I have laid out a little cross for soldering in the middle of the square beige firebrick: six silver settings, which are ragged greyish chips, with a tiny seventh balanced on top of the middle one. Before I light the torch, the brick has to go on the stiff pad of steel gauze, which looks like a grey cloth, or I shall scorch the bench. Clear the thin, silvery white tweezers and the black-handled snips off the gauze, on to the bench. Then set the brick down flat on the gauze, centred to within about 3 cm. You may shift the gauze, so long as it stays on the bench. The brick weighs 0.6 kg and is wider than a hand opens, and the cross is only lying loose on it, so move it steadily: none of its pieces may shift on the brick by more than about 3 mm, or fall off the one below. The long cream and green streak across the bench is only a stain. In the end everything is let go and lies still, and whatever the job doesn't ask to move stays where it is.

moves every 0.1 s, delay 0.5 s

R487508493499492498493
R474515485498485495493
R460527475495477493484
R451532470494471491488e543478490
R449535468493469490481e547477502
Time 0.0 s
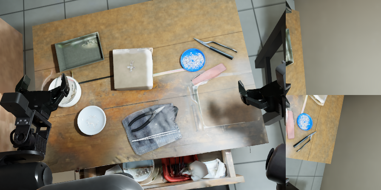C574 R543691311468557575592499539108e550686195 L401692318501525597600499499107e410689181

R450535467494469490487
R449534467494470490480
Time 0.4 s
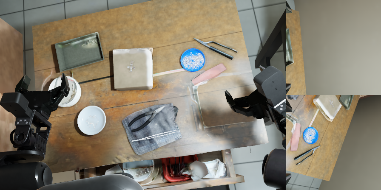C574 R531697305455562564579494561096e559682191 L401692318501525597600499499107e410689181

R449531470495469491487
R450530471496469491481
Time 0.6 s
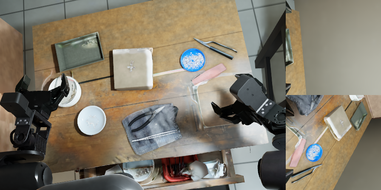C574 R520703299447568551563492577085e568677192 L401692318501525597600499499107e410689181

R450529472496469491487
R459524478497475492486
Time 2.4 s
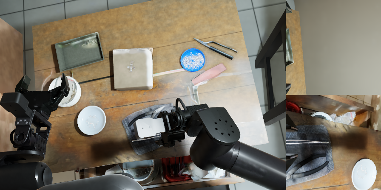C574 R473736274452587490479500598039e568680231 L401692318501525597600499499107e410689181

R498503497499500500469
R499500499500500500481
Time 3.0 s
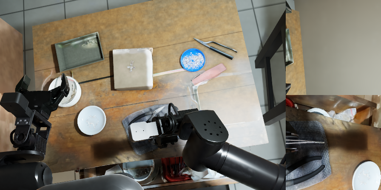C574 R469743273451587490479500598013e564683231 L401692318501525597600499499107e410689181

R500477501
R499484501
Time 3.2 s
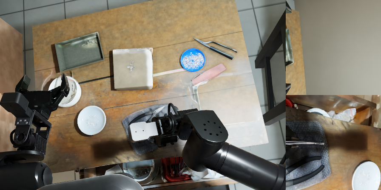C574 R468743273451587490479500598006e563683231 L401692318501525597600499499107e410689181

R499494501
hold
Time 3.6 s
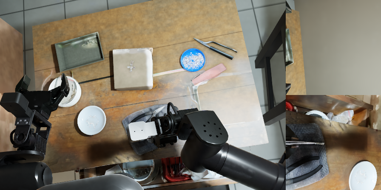C574 R468738272451587489480501598006e564682231 L401692318501525597600499499107e410689181

hold
R515500502
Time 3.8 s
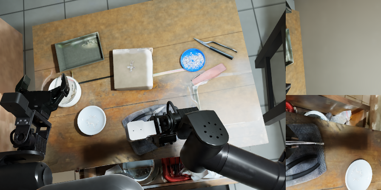C574 R468736273451587490480500598006e564682232 L401692318501525597600499499107e410689181

R529500503
R547501506
R557500506500502500495
R564501508
R564501507
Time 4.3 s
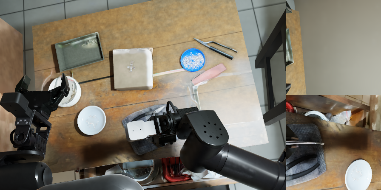C574 R469736273451587489479500598006e565681232 L401692318501525597600499499107e410689181

R562503507500502499495
R562506507500503499495
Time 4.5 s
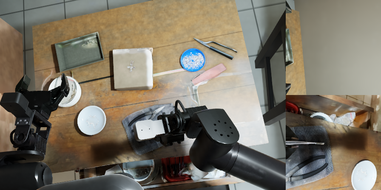C574 R476736273451586489479500598006e571679230 L401692318501525597600499499107e410689181

R544517504
R526526502
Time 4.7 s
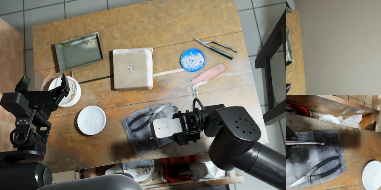C574 R488735274451586490480500598006e579673226 L401692318501525597600499499107e410689181

R510523499
R503518499
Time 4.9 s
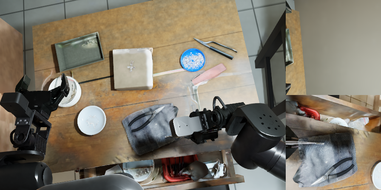C574 R500735275450586490480499598006e587666223 L401692318501525597600499499107e410689181

R499509499
R500503501
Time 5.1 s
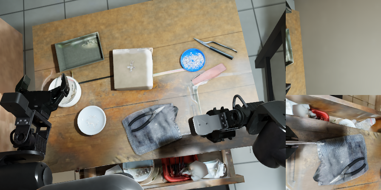C574 R510737276450586491481499598006e592660220 L401692318501525597600499499107e410689181

R500500501500500500519
R500500501500500500519
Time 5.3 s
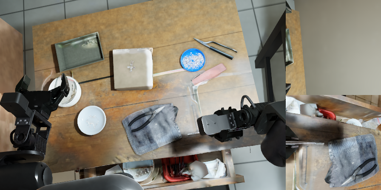C574 R515742277451587491482499598006e592660220 L401692318501525597600499499107e410689181

R500500500500500500515
R500501500500500500505
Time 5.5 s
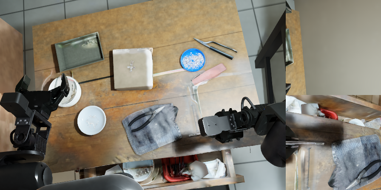C574 R515745276451587491482500598006e592661219 L401692318501525597600499499107e410689181

hold
hold
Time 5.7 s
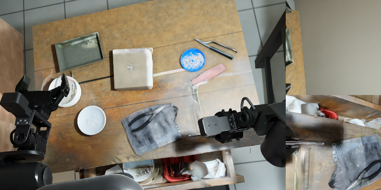C574 R515745276451587491482500598007e592661219 L401692318501525597600499499107e410689181

hold
hold
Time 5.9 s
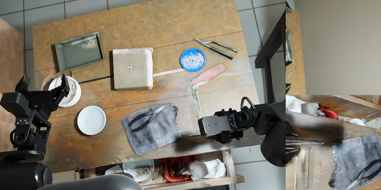C574 R515745276451587491482500598021e592661219 L401692318501525597600499499107e410689181

R498487501
R497475501
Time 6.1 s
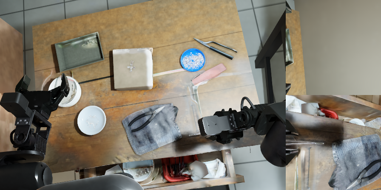C574 R515745276451587491482500598024e591661219 L401692318501525597600499499107e410689181

R485462504500498500500
R475457506500496500500
R456470513502491501516
R444489516501487501516
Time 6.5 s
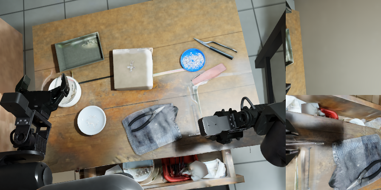C574 R515744276451587491482500598024e592661219 L401692318501525597600499499107e410689181

R438497517500486501521
R439498519501486501514
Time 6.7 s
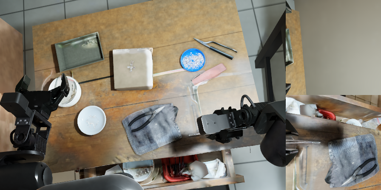C574 R514739277451587490482501598024e592660220 L401692318501525597600499499107e410689181

R441499518501486501519
R442499517501487501513
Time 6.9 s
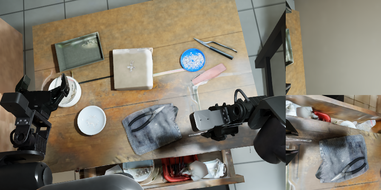C574 R508731278452587488478501597026e590662224 L401692318501525597600499499107e410689181

R454500514501490500513
R465500511501492500508
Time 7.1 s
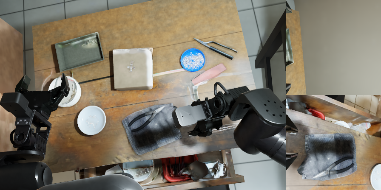C574 R497730281453587483468501595039e583668231 L401692318501525597600499499107e410689181

R483500506500496500505
R495499502
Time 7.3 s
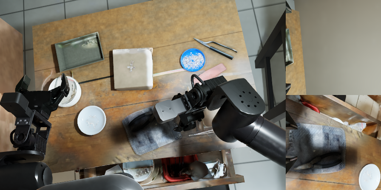C574 R485730285455587479459501591050e573674239 L401692318501525597600499499107e410689181

hold
hold
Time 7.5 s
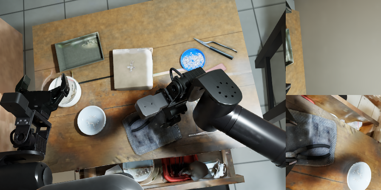C574 R474730288457587475451501587060e564677246 L401692318501525597600499499107e410689181

hold
R495512496
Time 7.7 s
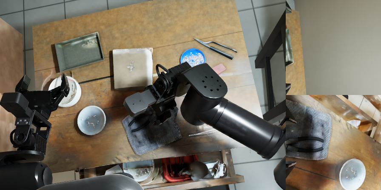C574 R468730290458587474447500585065e559677250 L401692318501525597600499499107e410689181

R489524492
R487528489499500500496
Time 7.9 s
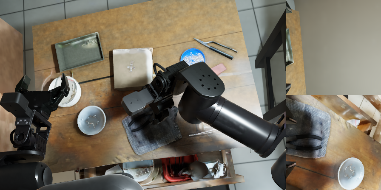C574 R467730290458587473447500585066e557677251 L401692318501525597600499499107e410689181

R489526489
R493516493
R495511494500500500493
R495511496500500500493
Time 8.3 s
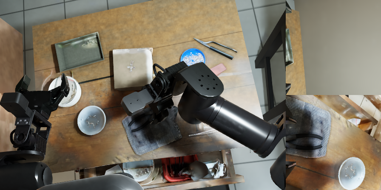C574 R466733290458587474447500585066e556678251 L401692318501525597600499499107e410689181

R497509496500500500460
R498504498500500500460
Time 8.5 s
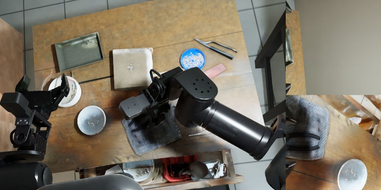C574 R463738288458587473447500585065e554679250 L401692318501525597600499499107e410689181

R499501499500500500460
R500500499500500500464
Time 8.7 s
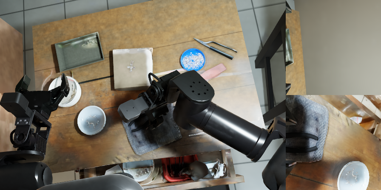C574 R462741287458587473447500585062e553680249 L401692318501525597600499499107e410689181

R500495499500500500464
R500490499500500500464
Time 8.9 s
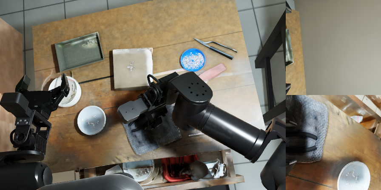C574 R461743287458587473447500585052e552681249 L401692318501525597600499499107e410689181

R499482500
R500477501
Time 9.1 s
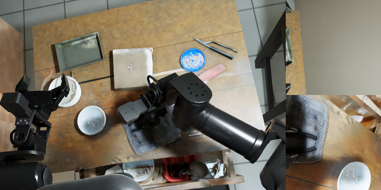C574 R461744286458587473447500585038e552681249 L401692318501525597600499499107e410689181

R500484502
R500493503
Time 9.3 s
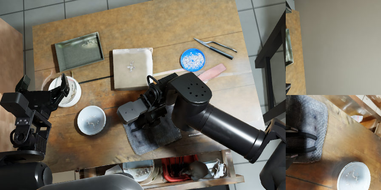C574 R461743286458587473447500585038e552681249 L401692318501525597600499499107e410689181

R501499502
R500498502
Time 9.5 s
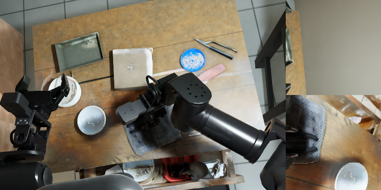C574 R461741285458587473447501585038e552681249 L401692318501525597600499499107e410689181

R500499502
hold
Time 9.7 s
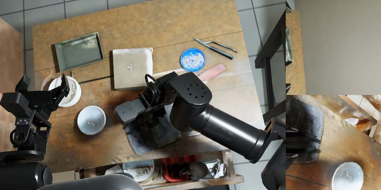C574 R461737285458586473447501585038e553680249 L401692318501525597600499499107e410689181

hold
hold
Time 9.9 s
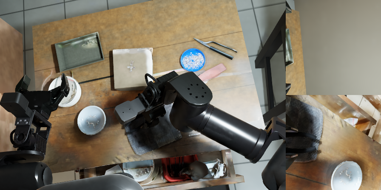C574 R461737285458586473447500585038e553680249 L401692318501525597600499499107e410689181

hold
R515500504
R530500507500501500490
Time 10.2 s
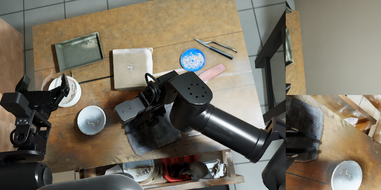C574 R461736286458587473447500585038e553680249 L401692318501525597600499499107e410689181

R548501510500503499490
R557501510
R563501512499503500490
R563501513499504500490
R562503513500503500490
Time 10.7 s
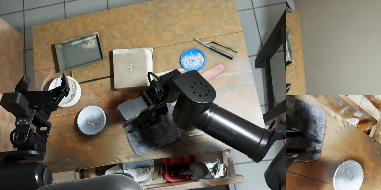C574 R465736287457587474447500585038e556679249 L401692318501525597600499499107e410689181

R561505512500503499490
R544516508499503499490
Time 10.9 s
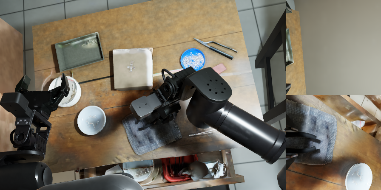C574 R471736288457587474448500585038e561678247 L401692318501525597600499499107e410689181

R526526504
R510525498
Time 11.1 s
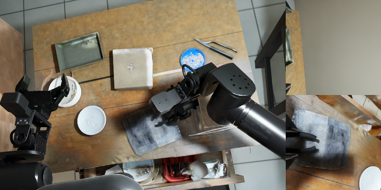C574 R487736291457586475450500586038e571673244 L401692318501525597600499499107e410689181

R502519497
R498510497
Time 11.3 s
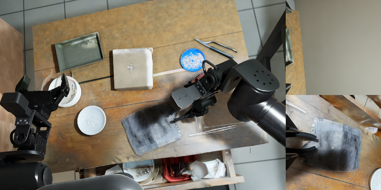C574 R500736294456586476451499587038e577670242 L401692318501525597600499499107e410689181

R499505498
R499501499500500500519
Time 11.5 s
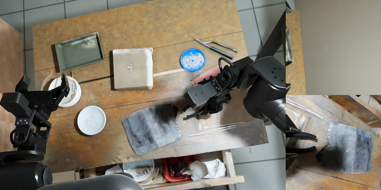C574 R508739296456587477452499588038e580668241 L401692318501525597600499499107e410689181

R499501498500500500519
R499501498500500500516
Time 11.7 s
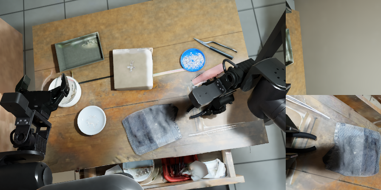C574 R510744296456587477453500588038e579668241 L401692318501525597600499499107e410689181

R499501498500500500505
R499501498
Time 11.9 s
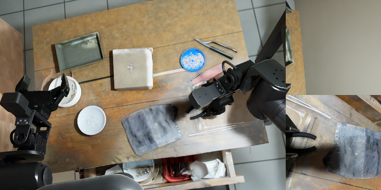C574 R510745296456587476453500588038e579669241 L401692318501525597600499499107e410689181

R500501498
hold
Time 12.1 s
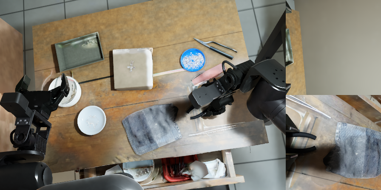C574 R510745296456587476453500588044e579669241 L401692318501525597600499499107e410689181

hold
hold
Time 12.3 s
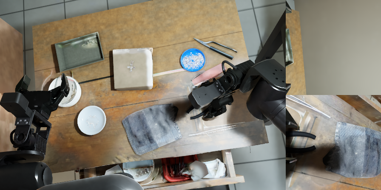C574 R510745296456587477453500588054e579669241 L401692318501525597600499499107e410689181

hold
R498488502 L508507500496504501500
R497475504 L516515500492509502500
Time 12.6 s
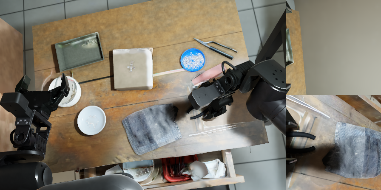C574 R509745295456587477453500588055e579669240 L401692318501525597600499499107e410689181

R486466519503498500505 L525521500487514504489e461495512
R477463532506497498505 L532527500483518504489e455494521
R464474544510495498509 L534529501482520506484
R458487549511493497507 L535530501482520505490
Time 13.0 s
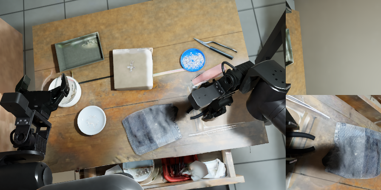C574 R509745295456587476453500588055e579669240 L401693318502526596600499498107e409689181

R458494550511493497511 L535530501482520505487
R458493552511494497508 L534530502482520505491
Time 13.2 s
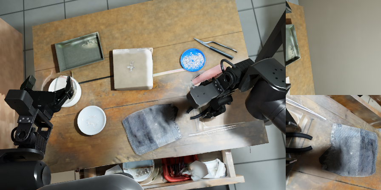C574 R508740296457587476452501588055e579668241 L406697318509534594600500490106e405689183

R459496552511494496511 L533531502484518505490
R458497551511493496508 L531533502485516505494
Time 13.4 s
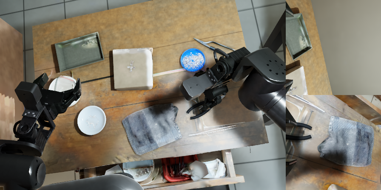C574 R504734303459589479450497587060e576669246 L412703317520546586597501477097e396688188

R461500548510494497505 L529535501487514504500
R463503546508496497500 L525533502490512503500
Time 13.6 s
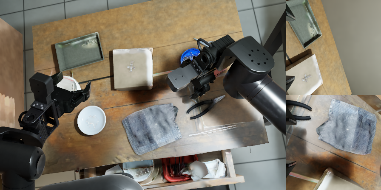C574 R496732313463592484446492584065e568670253 L420710316530558575593501463089e390686196

R473505535505497497500 L518527500493508502500
R479503526504498498500 L513520501495506502500
